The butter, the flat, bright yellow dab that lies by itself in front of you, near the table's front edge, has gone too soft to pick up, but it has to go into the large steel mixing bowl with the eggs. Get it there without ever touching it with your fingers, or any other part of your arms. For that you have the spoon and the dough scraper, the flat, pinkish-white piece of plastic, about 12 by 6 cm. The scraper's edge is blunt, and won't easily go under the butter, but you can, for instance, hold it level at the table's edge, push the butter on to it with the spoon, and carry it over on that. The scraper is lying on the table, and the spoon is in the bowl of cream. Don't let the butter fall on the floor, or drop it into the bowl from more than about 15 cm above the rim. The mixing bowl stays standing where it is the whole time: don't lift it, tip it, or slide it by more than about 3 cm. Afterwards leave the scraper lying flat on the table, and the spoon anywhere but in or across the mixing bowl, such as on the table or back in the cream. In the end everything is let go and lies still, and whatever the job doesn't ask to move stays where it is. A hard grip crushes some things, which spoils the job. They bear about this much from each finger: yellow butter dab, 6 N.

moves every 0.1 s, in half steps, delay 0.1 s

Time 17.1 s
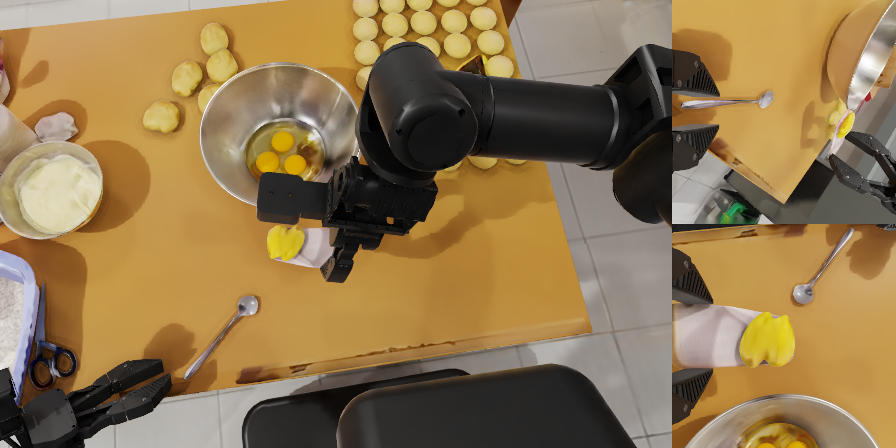C572 R500688305478598500504501600062e584617303 L437704258578541547562458434029e415636161

R496492568 L466406481
R493498563e499470504 L475414486
R494502565e501454504 L482428490
R499502584 L491462495
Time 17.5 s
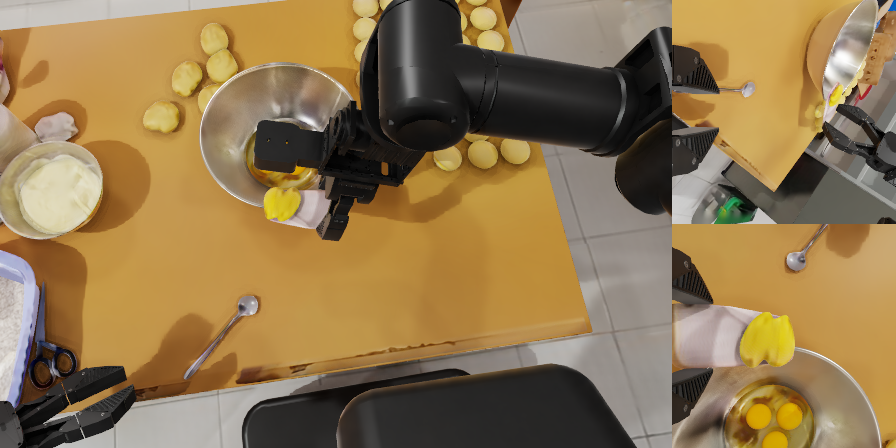C572 R498686319477597499504501600062e583612304 L432687254578541547562457434033e416627157

R499504590 L496490499e506502495
R499504577 Le505508497
R501504565
R502502534
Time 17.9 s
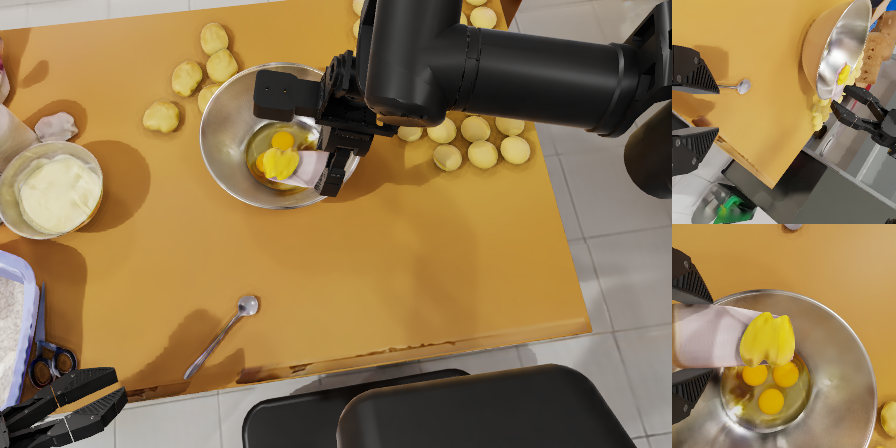C572 R497687335478597500504501600062e581605304 L431684254578542547562458434033e417626155

R503502511
hold
hold
R499504510511500499490
R497506522521500500490
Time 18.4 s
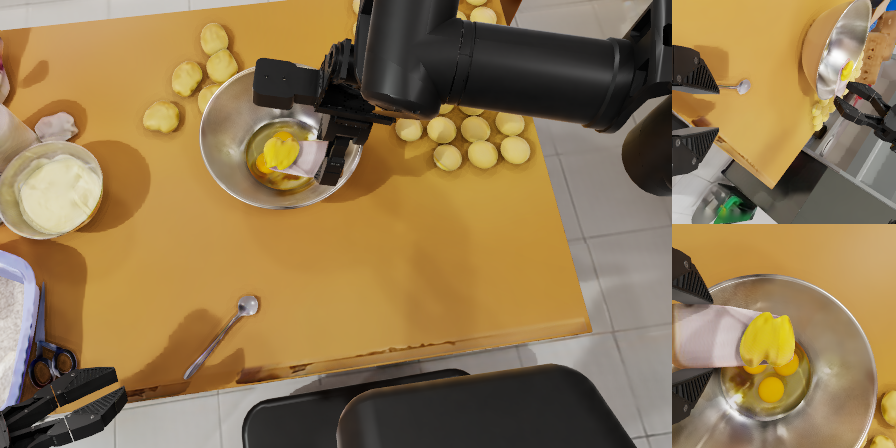C572 R497687339478598503505498600062e579604304 L431684254578542547562458434033e417626155

R493512521525500499490
R494514527530500499490
R491516522530498499490
R491516522532498499490e498518499
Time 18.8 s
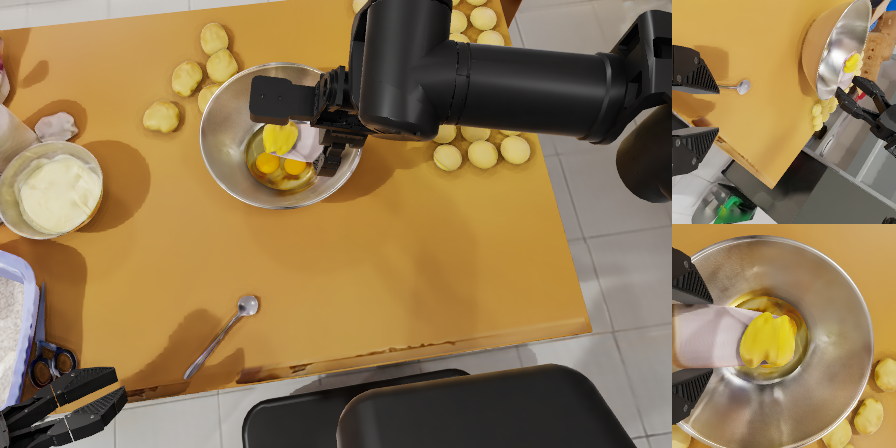C572 R496688346479595524505476597062e580608304 L431684254578542547562458434033e417626155

R491516516532498499490e496518499
R494516513530498497490
R494518506530498497490
R493518502530498497490
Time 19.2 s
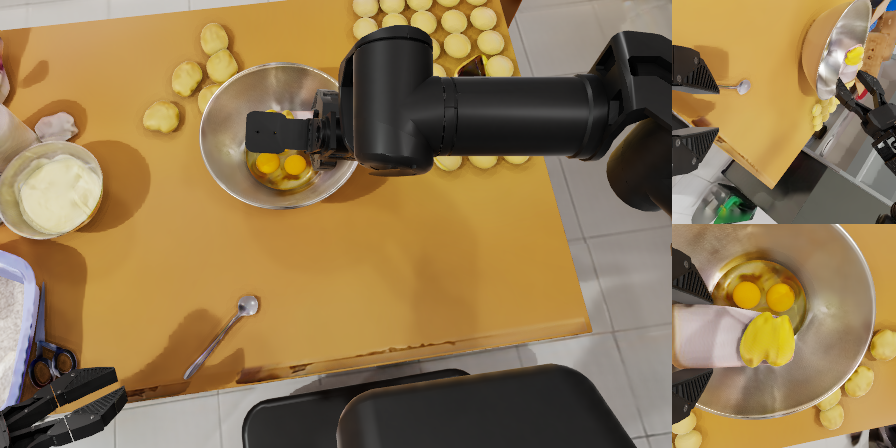C572 R495689352480586548505452588062e579612304 L431684254578542547562458434033e417626155

R495514496523498499490
R495512496517500499490e494510498
R497508497508500500490e494496500
R501504498
